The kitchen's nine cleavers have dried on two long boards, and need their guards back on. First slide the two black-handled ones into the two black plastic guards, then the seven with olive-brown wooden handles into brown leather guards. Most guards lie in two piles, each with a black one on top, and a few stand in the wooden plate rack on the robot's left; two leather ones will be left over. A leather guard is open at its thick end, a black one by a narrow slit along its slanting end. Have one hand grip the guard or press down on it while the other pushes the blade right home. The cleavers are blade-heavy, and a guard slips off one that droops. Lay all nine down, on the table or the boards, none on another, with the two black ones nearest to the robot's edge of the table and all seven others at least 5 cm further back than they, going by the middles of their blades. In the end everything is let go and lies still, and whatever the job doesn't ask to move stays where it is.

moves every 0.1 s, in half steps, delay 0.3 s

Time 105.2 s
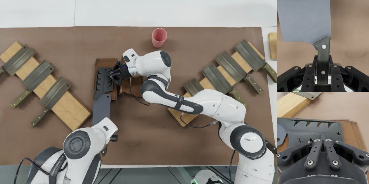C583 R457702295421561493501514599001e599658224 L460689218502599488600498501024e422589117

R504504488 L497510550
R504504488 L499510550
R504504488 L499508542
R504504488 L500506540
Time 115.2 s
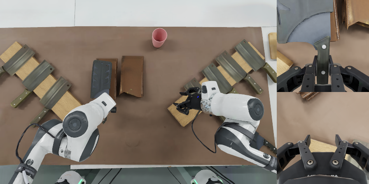C583 R551694263454588516557515580064e660611169 L458692255503599516600498495024e418584140

R560494465498514488500 L502494500
R562496463496516486500 L500494500
R572496459494518486500
R556494467496514490500
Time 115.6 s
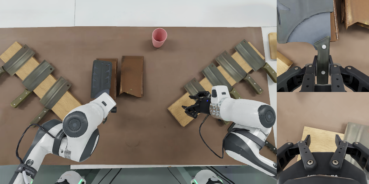C583 R561694260460590517563513577064e661609160 L459692255504599516600497496024e418584140

R558496467496514490500
R562496463496516488500
R570496459494518488500
R552494467496514490500
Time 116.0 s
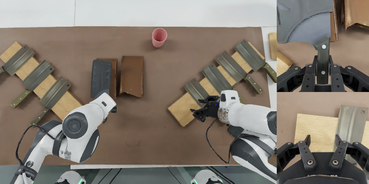C583 R574695255468593517569511571064e662607149 L459691255503599517600497496024e418584139

R556494467496514490500
R560494465496514490500
R570494461496516490500
R548490469498512492500e493500440
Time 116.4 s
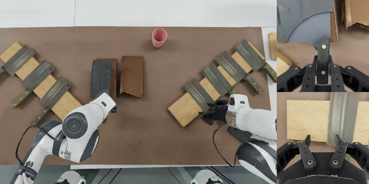C583 R584696251474595516574509566064e662606141 L458691255503599517600497496024e418584139

R550490467500514492500e493502436
R554490463500514492500
R556492465498514492500
R556500467498514492500
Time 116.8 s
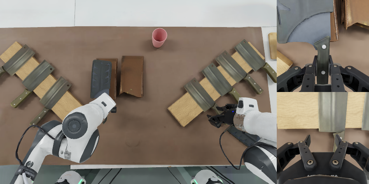C583 R596697246482597515580506560064e660606133 L458691255503599517600497496024e418584139

R548504471500512494500
R538506474500510494500
R518512482502506496500
R502516490
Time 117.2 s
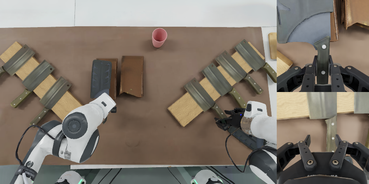C583 R607699242488598514584503555064e658605127 L458691255503599517600497496024e418584139

R490518496
R486518500
R486516504
R484514506
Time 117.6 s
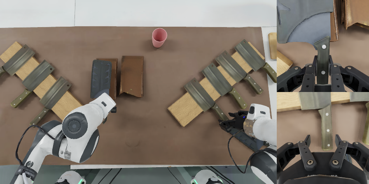C583 R610702240490599513584501553064e658605124 L458691255503599517600497496024e418584139

R484514508
R482516510
R484516510
R484510510
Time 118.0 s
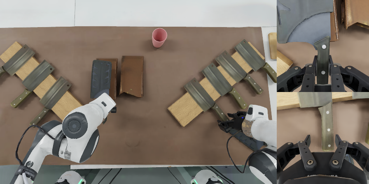C583 R610704240489598514585502553064e658606125 L458691254503599517600497496024e418584139

R486506510
R488502510
R488500510
R488500508
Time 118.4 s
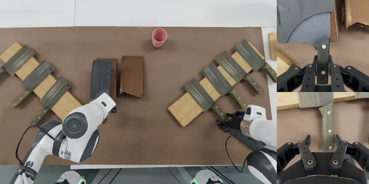C583 R609706240489598514584502554064e658606125 L458691254503599516600497496024e418584139

R488500508
R488500508
R488500508
R488500508
R490500508
R494500506
hold
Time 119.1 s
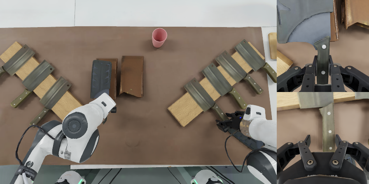C583 R608706240489598515585502553064e658605126 L458691254503599516600497496024e418584139

hold
hold
hold
hold
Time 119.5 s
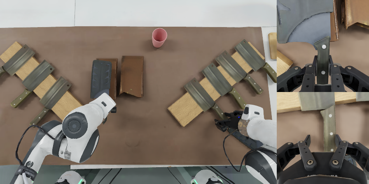C583 R607706241489598515585501553064e658605127 L458691254503599516600497496024e418584139

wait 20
Re478478502
Re456460503
Re432442503
R504504496e414430501
R508510492e402426503
R508514490e396430503
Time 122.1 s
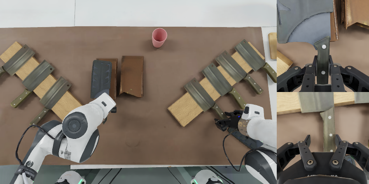C583 R607705242489598516585501552064e654602127 L458691255503599516600497496024e418584139

R508516488e396436505
R508516488e396442505
R508514488e398450505
R508514490e398456507
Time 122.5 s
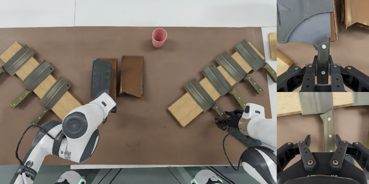C583 R607704242490598515585501552064e641592128 L459691255503599516600497496024e418584139

R508514490e400462507
R510514492e400468509
R510514492e400472511
R512514494e400476511
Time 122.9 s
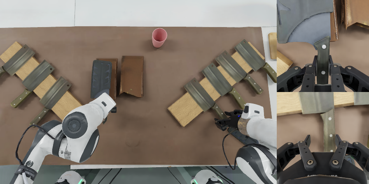C583 R606704242490598515585501553064e628586129 L459691255503599516600497496024e418584139

R512512494
R514512494
R512510494
R508506494
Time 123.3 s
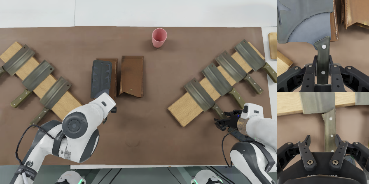C583 R606705242491599514585500553064e616582130 L459691255503599516600497496024e418584139

R506504494
R506504494
R504504494
R502504494
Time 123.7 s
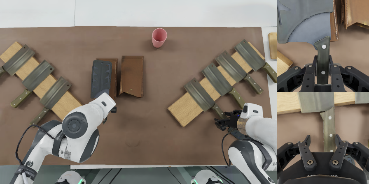C583 R607705242491599514585500553064e612581131 L459691255503599516600497496024e418584139

R502502494
R502500496
hold
hold
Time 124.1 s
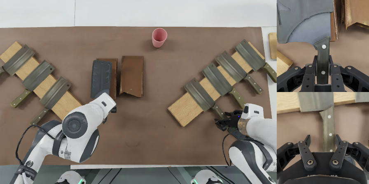C583 R608706241490598514585501553064e612581131 L459691255503599516600497496024e418584139

hold
R500494508498500500500 L484498494500504500490
R500490516498498498500 L468496486500508500490
R500486524 L442494473500514500490
R502486528496496496500 L420492461502518502490
R502488528494496496500 L413490457504518504490
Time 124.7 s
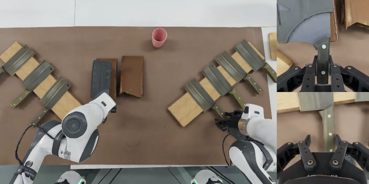C583 R608706242490598515585501553064e612581131 L458691255504599516600496494024e418584138

R502492526492496496500 L407488451506518506490
R502494526492496496500 L405488447508518508490
R500496526492496496500 L401488443508518506490
R500498520492498496500 L421492451506514506490
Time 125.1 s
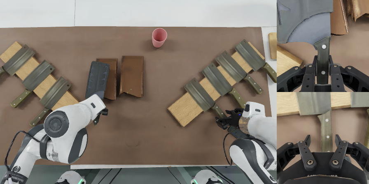C583 R608703245491598515584499554064e611581132 L448690251508599513598494484024e416584133

R498500514492498498500 L419492451506514504490
R496500510492498498500 L419496449506516504490
R496500508494500500500 L411496447506520504490
R496500508 L425498453506514504490
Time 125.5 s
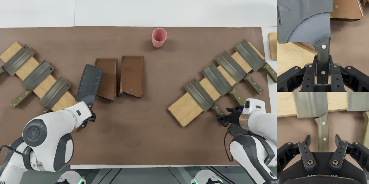C583 R609703247492599514583499555064e610581134 L435689246508599513597495474024e416585125

R496500506 L425498453506514502490
R496500506 L423498449506516502490
R496500506 L415500445504520502490
R496500506 L431500453504514502490
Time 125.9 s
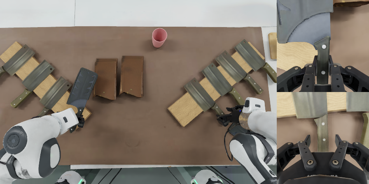C583 R609703247492599513584499555064e610581135 L422689241509599513593496464024e414586118

R496504506 L431502453506514502490
R496510508 L427502451506518504490
R498514506 L417504447506520504490
R500514506 L429502453504516504490
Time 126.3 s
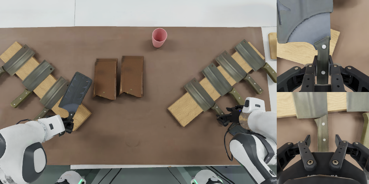C583 R608703247492599512583500555064e610581136 L412689236512598513589495456024e413587113

R500514506 L423504451504516506490
R500514508 L415504449502518508490
R500516508 L403506445502520510490
R502514508 L417504453502516510490
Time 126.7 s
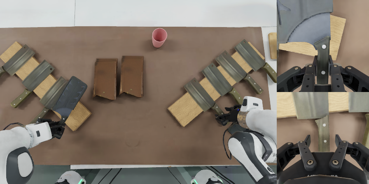C583 R608705247492599511583501555064e610580138 L402690231516598513585494447024e412588110

R502514508 L417504453502516510490e504518462
R502516508 L415504449502518510490
R502516508 L407506445502520508490
R502514506 L423504453502516508490
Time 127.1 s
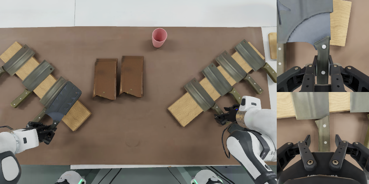C583 R607706248492599510583501555064e609580140 L392691227516598512580494440024e411589108

R502514506 L421504451502516508490
R502514506 L419504449502518508490
R500514506 L411506445502520508490
R502512504 L427504453502516508490
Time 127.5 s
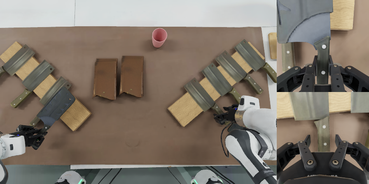C583 R607708248493599510583501555064e609580142 L379691221517598512573495432024e410589107

R502508504 L427506453500516508490
R502506502 L423506451500518508490
R502504502 L413508447500522506490
R502504504 L427506457498518506490
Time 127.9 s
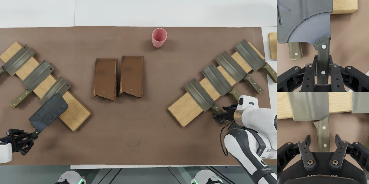C583 R607709248493599510583501555064e609580143 L369692216518598512568496427024e409589107

R502504504 L425506459498518506490
R502504502 L422506461496518506490
R502504502 L409508457494522506490
R502504502 L424506463494518504490
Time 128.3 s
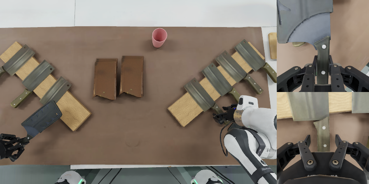C583 R607709248493599510583501555064e609580143 L358693210518598513559499420024e408589107

R502504502 L420506463494518504490
R502504502 L416508461492520504490
L407508457492522504490
L422506463492518504490
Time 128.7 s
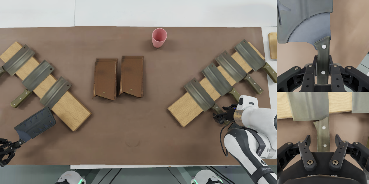C583 R607709248493599510583501555064e609580143 L348693206519598512553500415024e406587109

L420506461492518504490
L418506459492520504490
L409506455494522502490
L424506461494518502490
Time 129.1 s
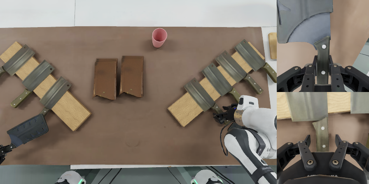C583 R608710249492599511583500555064e609580143 L336695200519598510543501410024e402585114

L422508459492518502490
L419510457492520504490
L411512453492524504490
L428510461492520502490
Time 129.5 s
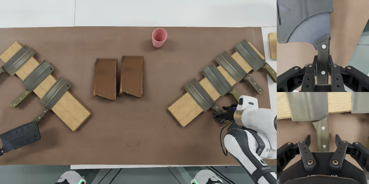C583 R608710249492599511583500555064e609580143 L326695196520598510536502407024e397584118

L430524461490518502490
L430536463490518502490
L440536469492518502490
L450546477492514504490
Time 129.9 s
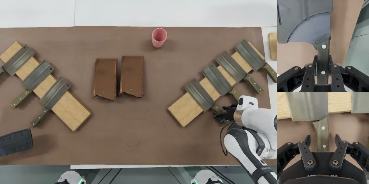C583 R608710249492599511583500555064e609580143 L314698190520598508526502404024e392582125

L464552486494512506490
L484554498494508508490
L500550502496506508490
L510540504496504506490
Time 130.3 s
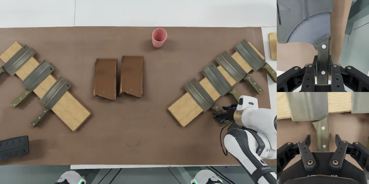C583 R608710249492599511583500555064e609580143 L307703186519598504520501402024e387582131

L516534504498502506490
L516528502498502506490
L516526502498502508490
L516522500498502506490
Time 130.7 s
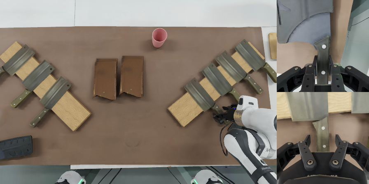C583 R608710249492599511583500555064e609580143 L306710186516599502519499402024e385582135

L516520500498502506490
L516518500
L516516502
L518516502
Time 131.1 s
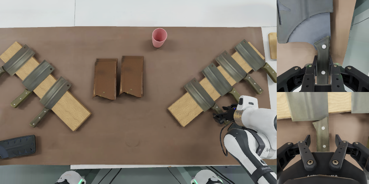C583 R608710249492599511583500555064e609580143 L307712187514599503519500402024e385582135

R500498500500500500460 L516514502
R500498500500500500460 L512510502
R500498500500500500460 L510508502
R500498500500500500460 L508506500
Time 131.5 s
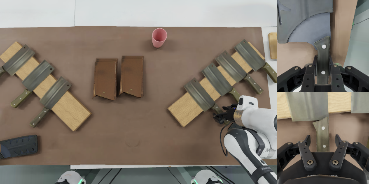C583 R608710249492599511583500555055e609580143 L308714187514599503518501402024e385582135

R500498500500500500469 L508506500
R500498500500500500469 L508506500
R500498500500500500469 L508506500
L508506500
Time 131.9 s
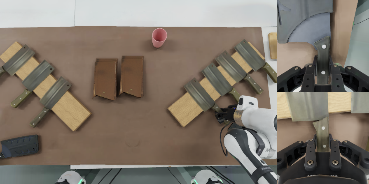C583 R608710249492599511583500555031e609580143 L309714187514599503518501402024e385582135

L508504500
L506504498
L508502498
L508502496498498500540
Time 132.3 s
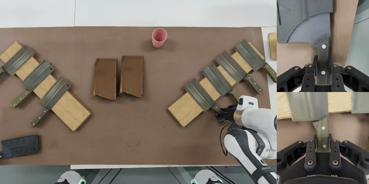C583 R608710249492599511583500555031e609580143 L309714187513599502517500402024e385582135

L508502496498498500540
L508502496498498500540
L506502496500498500530
L504502496500498500518
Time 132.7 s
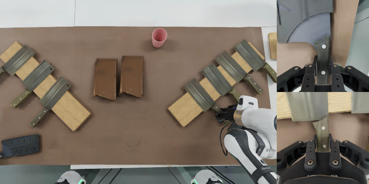C583 R608710249492599511583500555031e609580143 L309714187513599502518499402039e385582135

L504502496500498500506
L504502496
L504502496
L504502496
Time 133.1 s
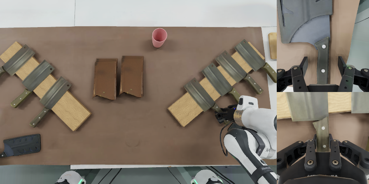C583 R608710249492599511583500555031e609580143 L309714187513599502518499402063e385582135

L502500496
L502500496
hold
L500498496
L500498496
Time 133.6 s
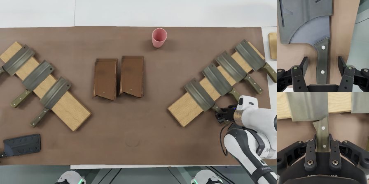C583 R608710249492599511583500555031e609580143 L310715187513599502518499402063e385582135

L498498496
L500498498
hold
hold
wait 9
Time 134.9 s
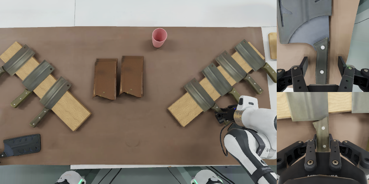C583 R608710248492599511583501555031e609580143 L310715187513599502519499402063e385582135

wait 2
L494468498
L490436498
L484406506498490498500
L478388514498480496500
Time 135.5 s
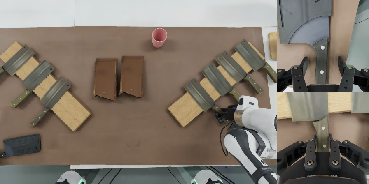C583 R608710248492599511583500555031e609580143 L310714187512599502518499402063e386582134

L472394524496468494495
L468408530494460492495
L466426536492454490495
L467436542492450488500
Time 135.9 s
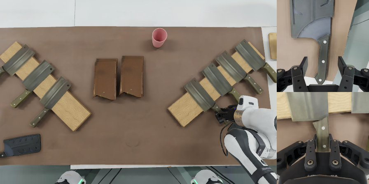C583 R608710249492599511583500555031e609580143 L307699189512599503530499405061e389582130

L467442550494448486500
L465448556494446484500
L463450558494446482500
L463452560494448482500
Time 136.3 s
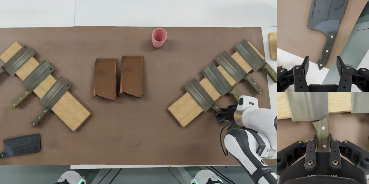C583 R608710249492599511583500555031e609580143 L303689192512599503550496414058e390582130

L461452562494448482500
L461452564494448482500
L461452564496448482500
L461452566496448484500
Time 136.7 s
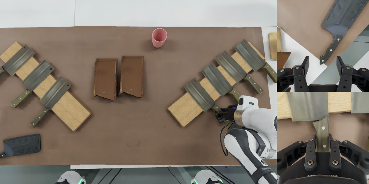C583 R608710249492599511583500555031e609580143 L298679197516599504575490434058e387581135

L459456565496448484500
L457458565496448484500
L451466565496450484500
L445474565498450484500
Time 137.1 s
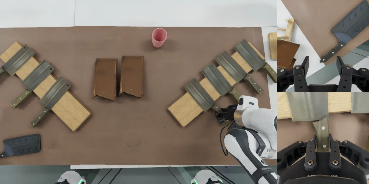C583 R608710249492599511583500555031e609580143 L293671202518598506588486455058e384582140

L439484565498450484500
L433492563496450484500
L427500559496450484500
L421506559496450484500
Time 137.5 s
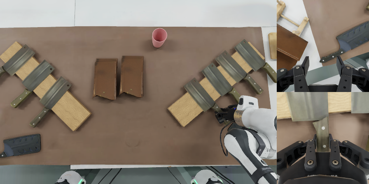C583 R608710249492599511583500555031e609580143 L287665207520598509597482482058e379583147

L417512557498450484500
L415514557498452484500
L413516557496452486500
L413516559496452486500
